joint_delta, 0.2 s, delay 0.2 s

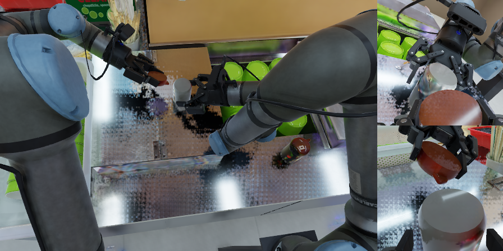R joints -70 -138 -123 44 129 -25, 556 -65 128, 38 81 -44, 91 -42 0, 85. L joints -86 -135 -77 -113 39 120, 578 8 186, -46 -83 -33, -83 27 48, 65. Camera 91 22 855, 42 -12 -90, -13 -99 7

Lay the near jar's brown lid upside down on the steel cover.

R443575442454544454499 L495497423716497689460
